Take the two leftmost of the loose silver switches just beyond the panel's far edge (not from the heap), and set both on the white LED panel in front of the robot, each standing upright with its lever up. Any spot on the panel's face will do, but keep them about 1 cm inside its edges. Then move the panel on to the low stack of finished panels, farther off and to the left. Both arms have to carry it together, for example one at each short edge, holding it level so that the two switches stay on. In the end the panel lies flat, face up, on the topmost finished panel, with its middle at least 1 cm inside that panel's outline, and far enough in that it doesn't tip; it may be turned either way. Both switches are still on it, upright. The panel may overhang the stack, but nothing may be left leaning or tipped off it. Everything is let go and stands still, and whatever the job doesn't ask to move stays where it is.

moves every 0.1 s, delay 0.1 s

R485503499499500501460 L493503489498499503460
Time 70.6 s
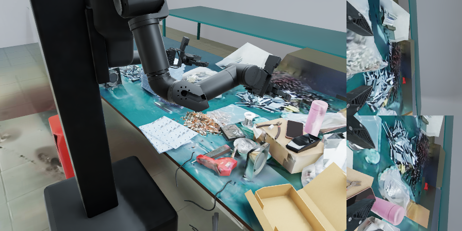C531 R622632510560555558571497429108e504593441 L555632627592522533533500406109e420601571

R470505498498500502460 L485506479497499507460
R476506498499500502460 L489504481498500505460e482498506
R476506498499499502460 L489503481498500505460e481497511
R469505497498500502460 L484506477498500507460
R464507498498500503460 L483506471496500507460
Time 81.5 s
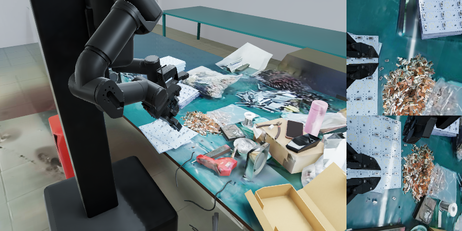C531 R510671500539582542574500432018e446576411 L504673538514598515574500433014e417602560

hold
hold
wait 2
L505504507500497500500
L511508514500494500500
L512517513500492499500
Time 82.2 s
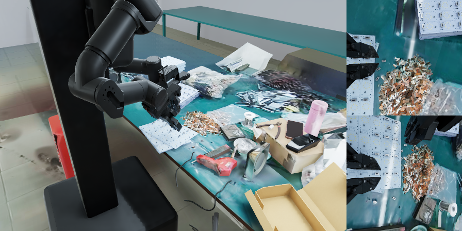C531 R510671500539582542574500432018e446576411 L506675540513598516576501435014e419602562

L509525508499492499500
L502517503499496501500e509499506
L501511502e508499511
L502512501
L499511499
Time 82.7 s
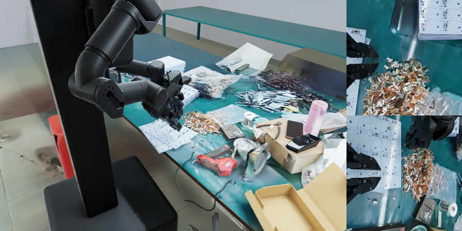C531 R510671500539582542574500432018e446576411 L509683543512598516581500441014e423602563

L500508500
L502503499500500499491
L502500499500500500491e504499505
L501499498500500500495e503499505
hold
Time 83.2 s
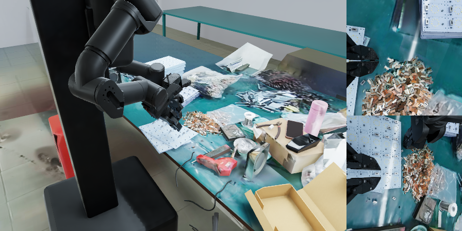C531 R510671500539582542574500432018e446576411 L509686543512598516581500442006e424601564

hold
hold
L500495500500500500506
L500489500
L501482499
L501477499
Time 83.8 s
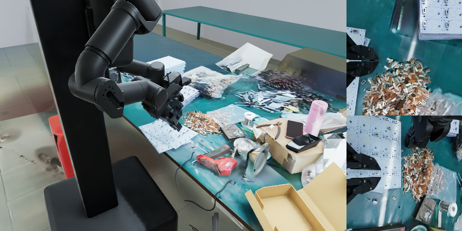C531 R510671500539582542574500432018e446576411 L508683543512598517581501441006e424601565

L501486499e500499509
L501496499e502499508
hold
hold
hold
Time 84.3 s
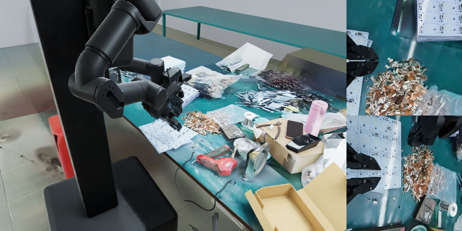C531 R510671500539582542574500432018e446576411 L509678543512598517581500441006e424601567

hold
L491498498
L482497497
L472498494
L468497492
L471501492
L476506493
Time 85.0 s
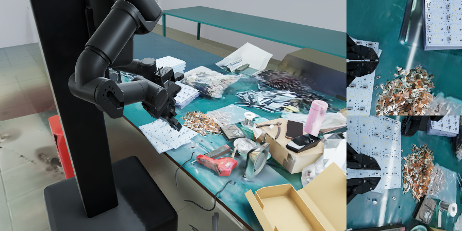C531 R510671500539582542574500432018e446576411 L498677541512598517581500442006e415601568

L487509496
L495510497
L499509500
L500506499
L500503498500500499514
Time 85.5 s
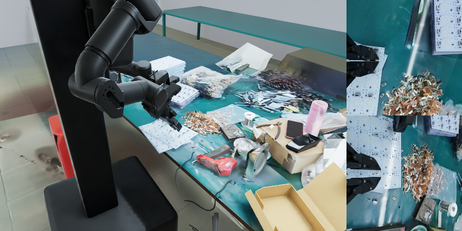C531 R510671500539582542574500432018e446576411 L493681540512598517581501441006e411600568

L501501498500500499509
L500500498500500500506
hold
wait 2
L500495499
L500491499
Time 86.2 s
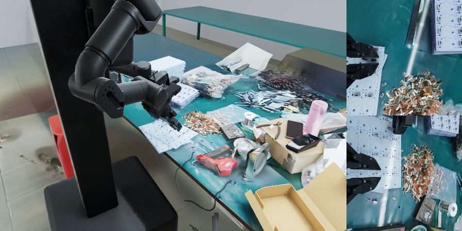C531 R510671500539582542574500432018e446576411 L493681540512598517581500442014e411600568

L498485496
L494482494e496499504
L496489494
L500497498
hold
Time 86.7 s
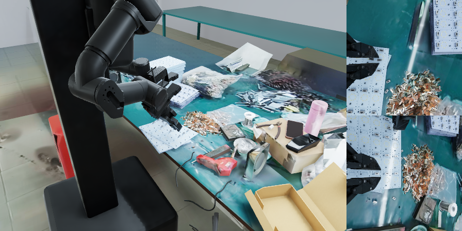C531 R510671500539582542574500432018e446576412 L492675538512598517581500441014e410600568

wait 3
R502504504 L498500492501502499500
R503508508 L496499483502503498500
R503513508 L493500471502505498500
R502516507 L492501466503506497500
R501515504 L492506470503506497500
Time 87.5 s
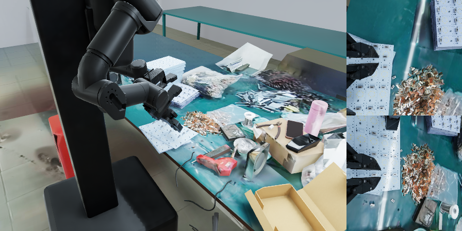C531 R511675503539582542573499432018e447579414 L491675531517596521578500438014e410600565

R500513503e510505500 L493512476502505498500
R500510501e511503498 L496513488502503499500
R501508500 L497512494e497500490
R500506500 L499509498e496500491
R499505499 L498508499
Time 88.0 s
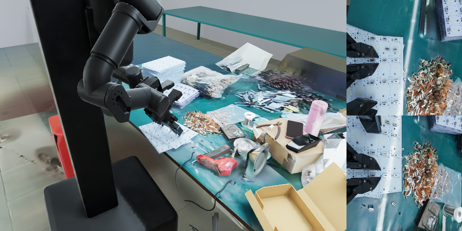C531 R511680504539582542573499432018e450581415 L489680524521595523574500433014e409601560

R499503500501499501488 L500504500500500500491
R499502500501499501488 L500501500500500500491
R501501499500500500493 L501500499500500500495
hold
hold
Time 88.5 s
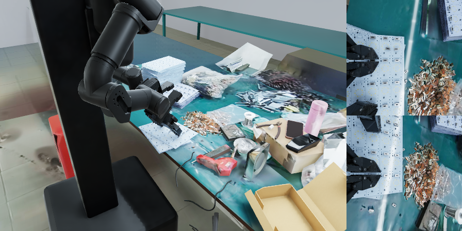C531 R511681504538582543574500433007e450581415 L489681524520595523574500433007e408601559

hold
R500497499499500500505 L501496499499500500505
R500493499 L500492499
R500486500 L500485500
R500482499 L500481499
R500488499 L501488499
R500496499 L500496499
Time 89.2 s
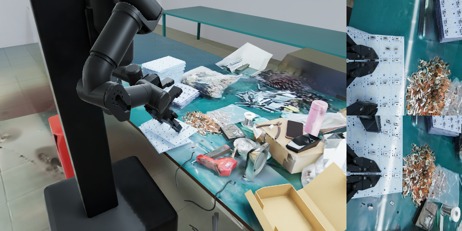C531 R511675504538582542574500433007e450580414 L489676524520595523574500433007e408601560

hold
hold
R501496507 L501495508
R502491516 L502491516500499500500
R506486527501499499500 L506487526
R508484533 L507485532
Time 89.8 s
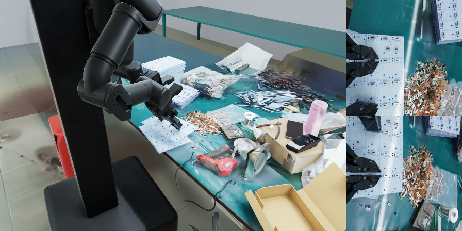C531 R511673507538583542574500433007e450582416 L489673527520595522574500433007e407600562

R507487528 L507488527501498499500e494498509
R508491529501499499500e514516516 L507492528e494498507
R506494533e518518520 L505495531
R509493536501498500500 L507494535
R509494537 L508496536501498499500
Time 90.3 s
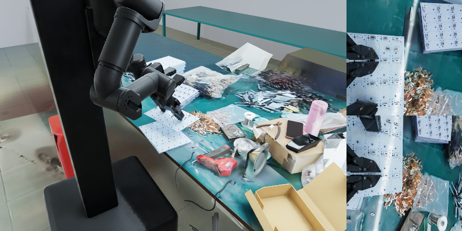C531 R514669522537582542575500434007e456590425 L492669542520595523575500434007e405599570

R509496538501499499500 L508498537e497496513
R508497537 L507498536e497496511
R507498537501498500500e522513527 L506499536500498500500
R508499537e525512527 L506499536
R509498537 L508498536
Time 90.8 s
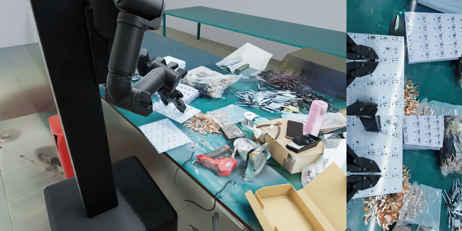C531 R517668540536582544576500435007e463597440 L494668559519595523577500436007e404597578

R508498537500498499500 L507499536501498500500
R508498537e522507530 L507500536
R508498536e525505527 L507499536
R508498537501498500500 L507499537501498499500
R508498538 L507499537
